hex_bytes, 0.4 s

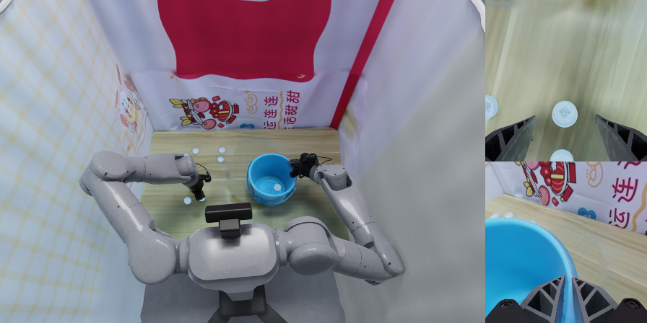R 183 1073 602, -56 54 63, 79 12 60, 4. L -214 1179 505, 14 99 4, 28 0 -96, 53. Camera 1248, -2 87 49, 100 2 0

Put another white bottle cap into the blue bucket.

800800800800800800FFF7AB7FB8377F97FF8004FC
